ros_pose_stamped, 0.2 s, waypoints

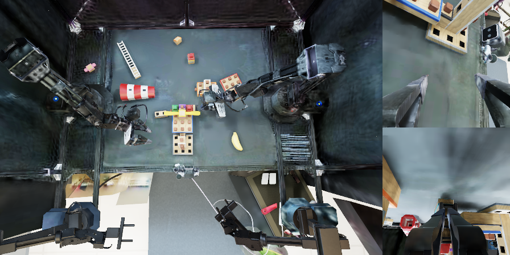R -31 -67 46, -13 70 -70, -98 -20 -1, 3. L -167 173 85, -22 -81 -55, -83 -14 53, 54. Camera -310 -5 1035, 19 -1 -98, -1 -100 1
right_pose: {position: {x: -0.0305, y: -0.0669, z: 0.0459}, orientation: {x: -0.714, y: 0.583, z: 0.296, w: 0.250}}
right_gripper: {position: 0.0026}
left_pose: {position: {x: -0.1675, y: 0.1735, z: 0.0853}, orientation: {x: 0.741, y: -0.476, z: 0.143, w: 0.452}}
left_gripper: {position: 0.0538}

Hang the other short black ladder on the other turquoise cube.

right_pose: {position: {x: -0.0308, y: -0.0656, z: 0.0442}, orientation: {x: -0.712, y: 0.585, z: 0.298, w: 0.248}}
right_gripper: {position: 0.0020}
left_pose: {position: {x: -0.1423, y: 0.1836, z: 0.0656}, orientation: {x: 0.725, y: -0.503, z: 0.205, w: 0.424}}
left_gripper: {position: 0.0541}
